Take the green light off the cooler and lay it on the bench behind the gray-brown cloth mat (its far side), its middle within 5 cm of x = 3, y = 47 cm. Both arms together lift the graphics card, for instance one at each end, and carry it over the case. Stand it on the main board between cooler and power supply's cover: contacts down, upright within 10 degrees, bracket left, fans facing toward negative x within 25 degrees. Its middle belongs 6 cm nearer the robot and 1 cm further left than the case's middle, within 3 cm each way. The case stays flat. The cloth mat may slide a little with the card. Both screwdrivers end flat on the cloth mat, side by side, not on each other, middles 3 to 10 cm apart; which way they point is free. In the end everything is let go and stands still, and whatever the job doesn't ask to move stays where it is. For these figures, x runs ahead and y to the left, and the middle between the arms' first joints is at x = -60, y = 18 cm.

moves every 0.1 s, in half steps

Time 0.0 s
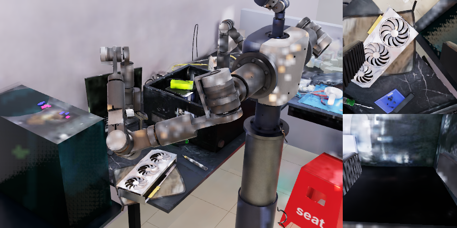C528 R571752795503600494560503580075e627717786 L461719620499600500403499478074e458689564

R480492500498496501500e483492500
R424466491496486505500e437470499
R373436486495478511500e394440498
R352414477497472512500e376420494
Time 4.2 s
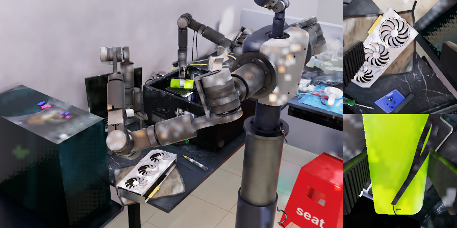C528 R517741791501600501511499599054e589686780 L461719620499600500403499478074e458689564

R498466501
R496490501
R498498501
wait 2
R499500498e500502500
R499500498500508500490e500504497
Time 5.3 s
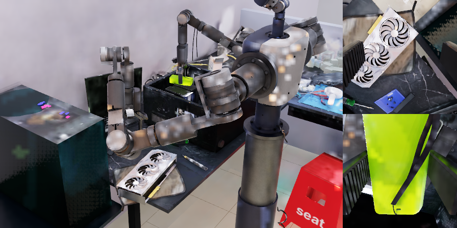C528 R515737790500600501533499594054e587685779 L461719620499600500403499478074e458689564

R499502491500540503490e498514487
R500504493500544500490e494512485
R499504491500548500490e493512483
R497502490498550501490e494512482
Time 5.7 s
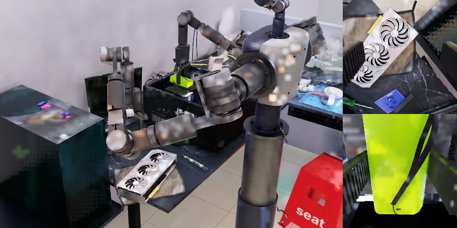C528 R515738789500600502561499579054e587687776 L461719620499600500403499478074e458689564

R500504490498550501490e494514482
R501504492500550500490e494514482
R501504492500550500490e494512482
R501504492498550501490e495512484
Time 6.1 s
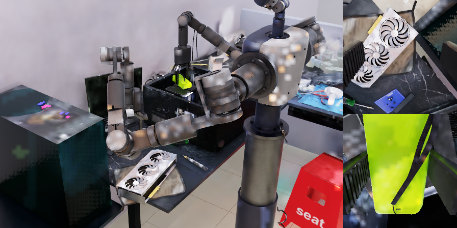C528 R516738787500600502588499548054e586690772 L461719620499600500403499478074e458689564

R501504492498548501490e495512484
R502504493498542501490e495510484
R504504492497538500490e497510485
R504504495499534498490e496506488
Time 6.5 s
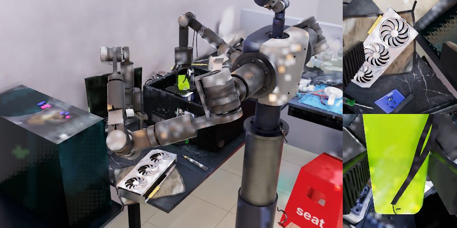C528 R516739786500600501599500512054e585693769 L461719620499600500403499478074e458689564

R502502496500526500490e499506491
R502502496500518500490e500506493
R500502497500510500490e499504496
Re499500498
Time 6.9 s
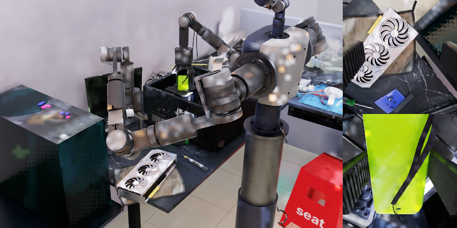C528 R517740786500600501600500500054e584693768 L461719620499600500403499478074e458689564

hold
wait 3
R500508500e502504499
R500520500e505510496
R502522499e506512498
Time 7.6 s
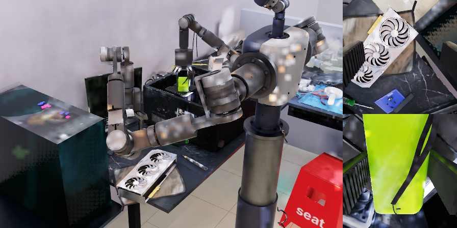C528 R517742785501600501600499500054e585695767 L461719620499600500403499478074e458689564

R502512499e504506499
R500504500
hold
hold
hold
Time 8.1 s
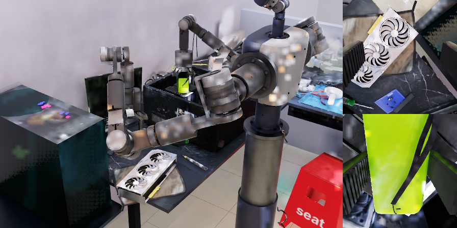C528 R517743785501600500600499500054e585695767 L461719620499600500403499478074e458689564

R501500502500500500522
R501500502500500500522
R500498500500500500519
R500496500500500500506
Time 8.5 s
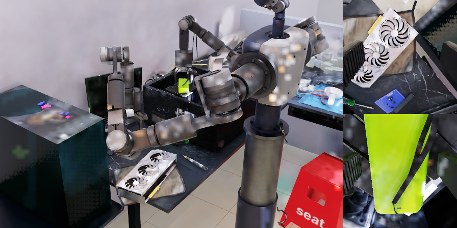C528 R517743785501600500600499500073e585695767 L461719620499600500403499478074e458689564

R500466500
R500436500
R498420501
R497416502
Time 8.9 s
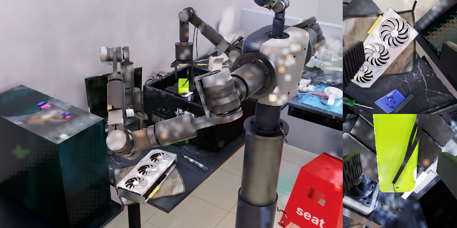C528 R518733785501600501600499500073e583690769 L461719620499600500403499478074e458689564

R496450501
R496484501
hold
hold
R506500505498498501500e506504508
